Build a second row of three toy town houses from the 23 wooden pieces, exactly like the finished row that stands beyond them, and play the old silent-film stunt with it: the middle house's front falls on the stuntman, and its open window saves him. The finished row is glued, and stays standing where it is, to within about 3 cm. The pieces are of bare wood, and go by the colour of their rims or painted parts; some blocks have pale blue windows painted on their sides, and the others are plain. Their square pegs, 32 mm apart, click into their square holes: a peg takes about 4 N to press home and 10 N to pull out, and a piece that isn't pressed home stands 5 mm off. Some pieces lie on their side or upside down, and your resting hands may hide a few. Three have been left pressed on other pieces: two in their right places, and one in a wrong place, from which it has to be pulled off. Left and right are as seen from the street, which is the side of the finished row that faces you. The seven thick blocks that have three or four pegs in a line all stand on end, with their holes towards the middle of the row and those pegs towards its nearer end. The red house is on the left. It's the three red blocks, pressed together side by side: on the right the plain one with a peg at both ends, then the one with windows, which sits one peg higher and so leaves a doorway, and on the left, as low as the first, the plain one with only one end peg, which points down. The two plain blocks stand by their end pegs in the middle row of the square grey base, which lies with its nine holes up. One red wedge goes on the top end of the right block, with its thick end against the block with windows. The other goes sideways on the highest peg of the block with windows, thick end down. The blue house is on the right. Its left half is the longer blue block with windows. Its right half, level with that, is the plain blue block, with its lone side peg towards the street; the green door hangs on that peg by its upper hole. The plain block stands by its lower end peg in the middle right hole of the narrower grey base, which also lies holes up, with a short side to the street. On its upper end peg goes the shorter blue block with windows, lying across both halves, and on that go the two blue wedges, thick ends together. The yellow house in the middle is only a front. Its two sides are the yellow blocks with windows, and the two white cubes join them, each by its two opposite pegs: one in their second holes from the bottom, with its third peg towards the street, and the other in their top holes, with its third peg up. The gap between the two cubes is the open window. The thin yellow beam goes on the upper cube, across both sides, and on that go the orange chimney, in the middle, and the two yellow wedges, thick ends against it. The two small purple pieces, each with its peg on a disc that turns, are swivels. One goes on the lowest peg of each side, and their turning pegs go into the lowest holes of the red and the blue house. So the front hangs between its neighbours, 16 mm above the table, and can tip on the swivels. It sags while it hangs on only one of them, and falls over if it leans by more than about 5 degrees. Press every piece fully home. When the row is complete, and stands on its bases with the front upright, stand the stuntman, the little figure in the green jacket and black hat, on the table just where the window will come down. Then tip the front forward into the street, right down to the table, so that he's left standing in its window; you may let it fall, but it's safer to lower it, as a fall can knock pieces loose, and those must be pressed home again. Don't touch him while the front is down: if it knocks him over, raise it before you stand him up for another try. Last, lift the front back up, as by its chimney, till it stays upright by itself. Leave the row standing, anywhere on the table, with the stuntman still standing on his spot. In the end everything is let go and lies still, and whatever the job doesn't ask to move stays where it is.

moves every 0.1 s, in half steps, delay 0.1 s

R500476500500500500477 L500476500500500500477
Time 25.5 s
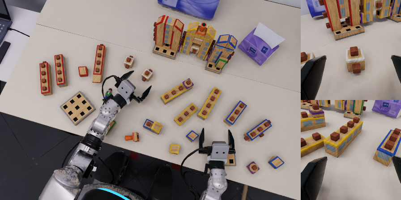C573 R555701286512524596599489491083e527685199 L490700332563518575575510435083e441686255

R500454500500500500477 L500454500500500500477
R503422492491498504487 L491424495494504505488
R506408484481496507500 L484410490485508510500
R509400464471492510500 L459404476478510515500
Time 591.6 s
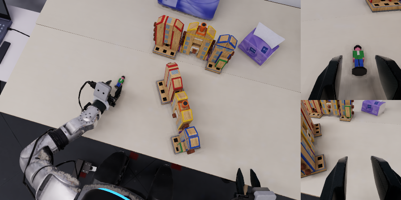C573 R566672252507536593600503492030e535668175 L465704329541535584590501456042e414670260

R519520484492508502500
R519520484492510502500
R517518485492508502500
R515516486492508502500
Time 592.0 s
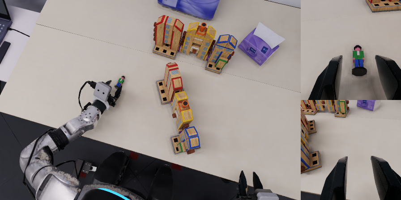C573 R568675250510538592599503488030e534667174 L465704329541535584590501456042e414670260

R514516484492508502500
R514516487491508500500
R514514487491508500500
R510510488494506501500
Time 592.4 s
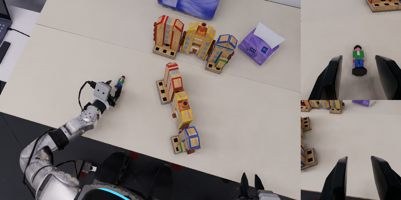C573 R570677248513541590599503484030e534667174 L465704329541535584590501456042e414670260

R505508491
R504504494
R504504494
R504504494
R504504494
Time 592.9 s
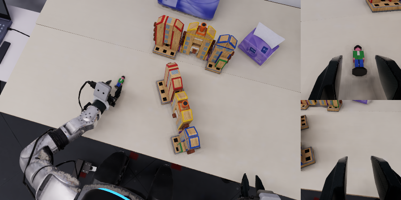C573 R571677248515543589598503483030e534667174 L465704329541535584590501456042e414670260

R502502495
hold
hold
hold
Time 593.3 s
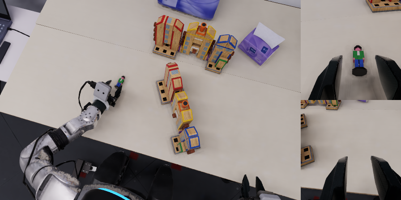C573 R571678247515543589598503482030e534667173 L465704329541535584590501456042e414670260

hold
L509512513
L518524527
L520536532
L517544530
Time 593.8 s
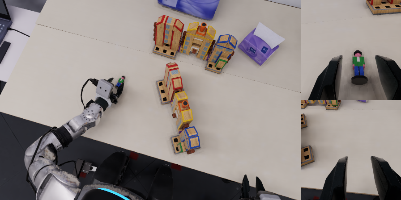C573 R571678247515543589598503482030e534667173 L467705333541534585590501456042e417672262

L512538525
L510532520
L506520508498500501460
L504512500498500501460
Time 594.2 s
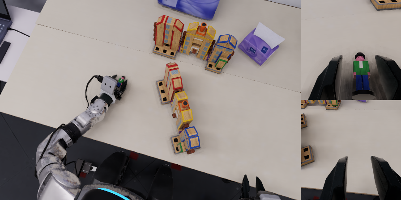C573 R571678247515543589598503482030e534667173 L469711338540535585590502456034e423675265

L505504496498502501473
L507504496498502501480
L507504496500502500480
L506504495500502500480
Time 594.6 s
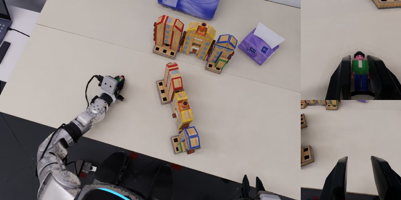C573 R571678247515543589598503482030e534667173 L469711338540535585590502456020e424675265

L505496496
L503488496
L503474496
L499466498
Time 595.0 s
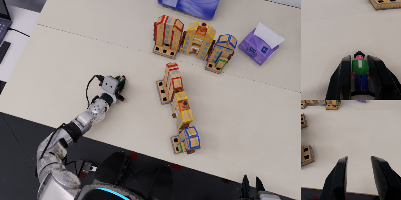C573 R571678247515543589598503482030e534667173 L470710337541535584589503455020e423674265

L501462488496510497490
L505464478496520497490
L509476460496532497490
L514486446497540495490
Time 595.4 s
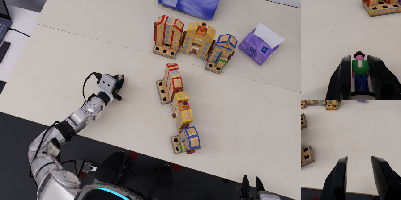C573 R571678247515543589598502482030e534667173 L470704335547536581585504448020e418670265

L514490438499544494490
L516490437500544496490
L515490435500544496490
L514494433501544497490
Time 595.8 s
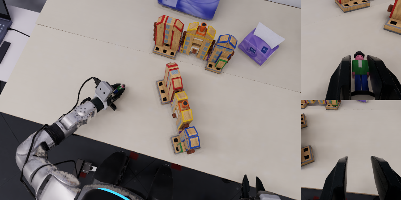C573 R571678247515543589598502482030e534667173 L472703324567536565569501428020e412666262

L513496431501544497490
L513496431501546497490
L511498432501546497490
L507500432502544499490
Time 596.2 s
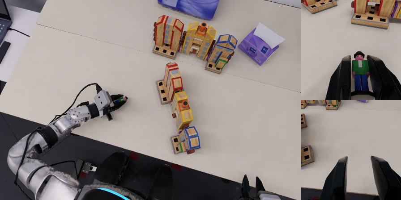C573 R571678247515543589598502482030e534667173 L474703312583535543546500411020e409663260

L503504434500542500490
L503504434500544500490
L503504434500544500490
L501504433500544500490
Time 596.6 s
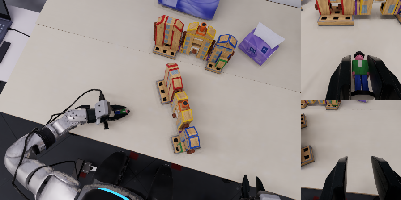C573 R571678247515543589598502482030e534667173 L476703300592535519520500402020e408662260

L502504437500542500490
L503504438500542500490
L502508445500540500490
L500510451500536500490
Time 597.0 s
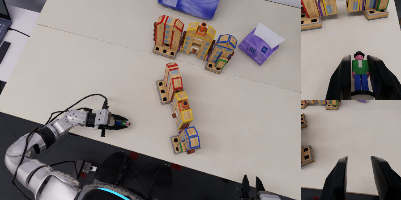C573 R571678247515543589598502482030e534667173 L477703288594535493493500400020e409662261

L498520468500526500490
L497528479500520500490
L496530493498510501490
L495528498
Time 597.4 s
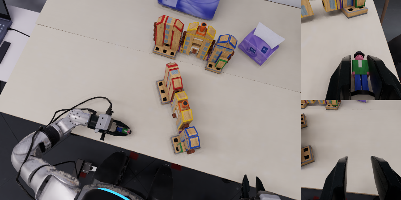C573 R571678247515543589598502482030e534667173 L478706283591534478476500403020e411665262

L496522500
L497516499
L498512501
L498510501
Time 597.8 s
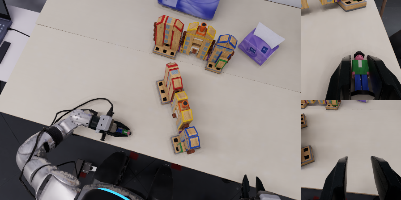C573 R571678247515543589598502482030e534667173 L478710282591535477475500403020e413668262

L498506501499498498517
L498502501499498498517
L498500501499498498513
hold
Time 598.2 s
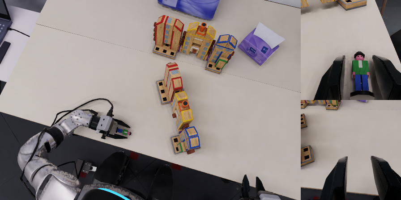C573 R571678247515543589598502482030e534667173 L478711282591535477475500403035e413668262

hold
hold
hold
L490492503
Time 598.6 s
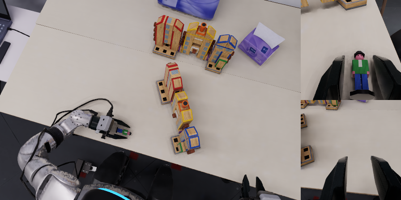C573 R571678247515543589598502482030e534667173 L477711282591535477475500403036e413668262

L480482505
L465466510
L456452515
L470462512
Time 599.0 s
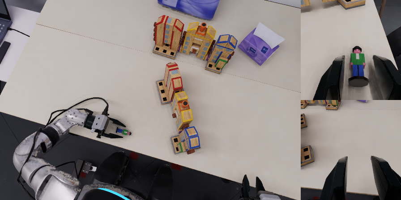C573 R571678247515543589598502482030e534667173 L472708283591536477476499403036e411666261

L490478507
L501490502
L501494502
L501496502
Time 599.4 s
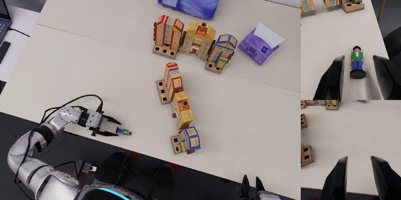C573 R571678247515543589598502482030e534667173 L470705284591534477476500403036e409663261

L499496503
L499496503
hold
hold
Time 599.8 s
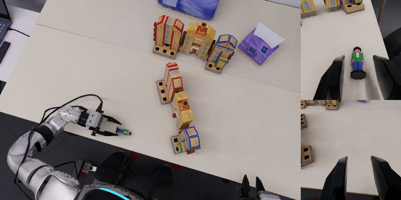C573 R571678247515543589598502482030e534667173 L470705284591534477476500403036e409662261

L497496508503498512500
L495490513507498523500
L502494521509496536500
L513498522510498539500
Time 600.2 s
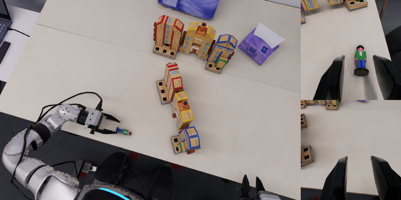C573 R571678247515543589598502482030e534667173 L469703286588542480478500403036e408659262

L517504525510496544500
L515506526511496546500
L512508530509496547506
L510508531509496547506
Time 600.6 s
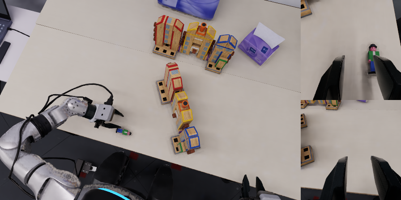C573 R571678247515543589598502482030e534667173 L473702292576563485479502402037e409652267

L510510533510494548500
L509510531512496548500
L510508533512496548500
L507508532510496548500
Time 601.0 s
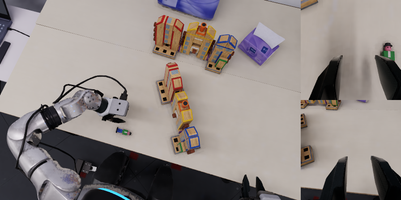C573 R571678247515543589598502482030e534667173 L476702297557581490480502402041e415650274

L509504527511496550500
L509502522513494549500
L504498509515494548500
L501496497515494548500
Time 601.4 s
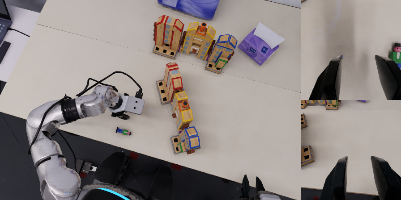C573 R571678247515543589598502482030e534667173 L480701300533594494479502402041e427649282

L497494486515496548500
L495494480514496547500
L491492478516496546500
L491490478516498546500
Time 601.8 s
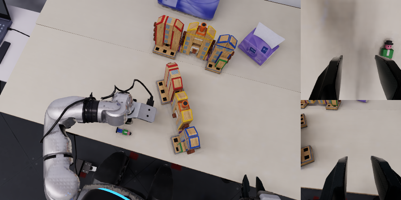C573 R571678247515543589598502482030e534667173 L481701295506600499478501402041e441646287

L491490478516498546500
L490492476516498546500
L483496461508496547500
L483498461505494547500
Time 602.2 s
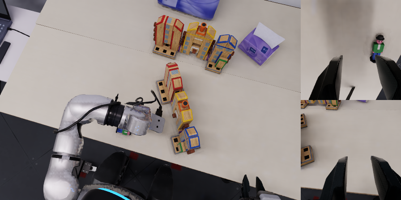C573 R571678247515543589598502482030e534667173 L481699290481598509474504404041e457638287

L487496482506494530500
L489494492509496527500
L493494495511498526500
L499492494511500526500
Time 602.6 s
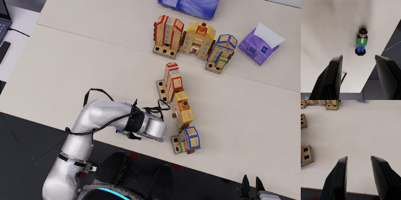C573 R571678247515543589598502482030e534667173 L479699284461592510474499403041e469634282

L498494501508496516500
L497498508509498513500
L497502512511500513500e529488477
L499504516513502514500e532490471
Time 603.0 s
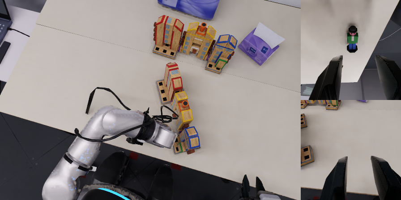C573 R571678247515543589598502482030e534667173 L478700281450586510474496403041e476634278

L496506515511500513500
L495504513508498507500
L502498517510500502500
L505494520511502499500
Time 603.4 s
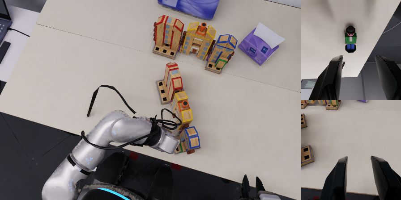C573 R571678247515543589598502482030e534667173 L477701280445583511474496404041e480634275

L504494518509500500500
L504494513509500500500
L503494516509502500500
L503494514506502499500
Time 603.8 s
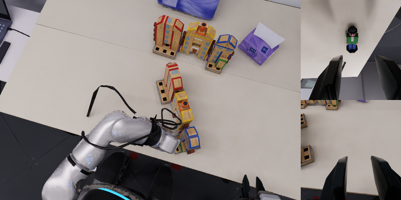C573 R571678247515543589598502482030e534667173 L477701281445582512474497403041e480634275

L504496507
L504498507
L500498504
hold
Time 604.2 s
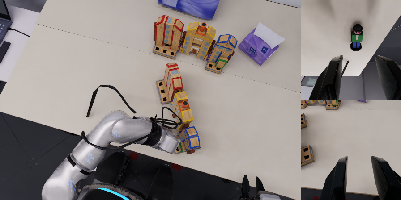C573 R571678247515543589598502482030e534667173 L477701282445582514474499403041e480634275

hold
hold
hold
L494520501
L487540502500502500500
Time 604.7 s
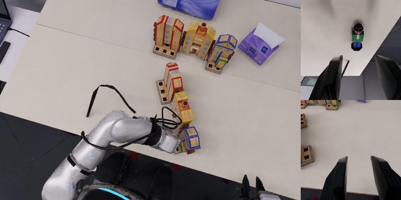C573 R571678247515543589598502482030e534667173 L477701283445582515473500404041e480635275

L481552503
L479550503
L482540504e502516499
L486534503e505508496
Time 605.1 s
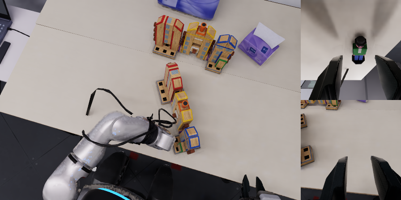C573 R571678247515543589598502482030e534667173 L474709283446582516472500404041e478640276

L489520501500498500460
L493510499500498500460
L496506495498498501474
L496504495498498501482
